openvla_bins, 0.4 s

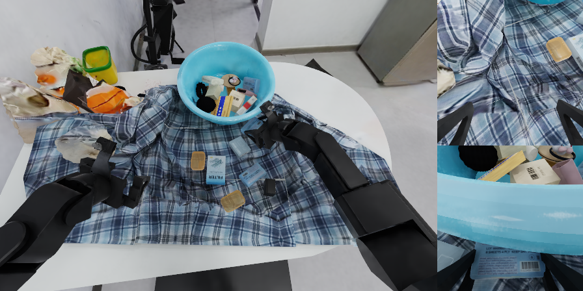R 119 -64 659, -60 -24 76, 68 -66 33, 68. L -223 69 482, 23 -17 96, 94 31 -17, 100. Base. Camera 569, 0 -50 -87

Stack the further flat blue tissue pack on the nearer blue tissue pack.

145 128 104 130 129 128 166 128 128 128 128 128 128 254 128 128 128
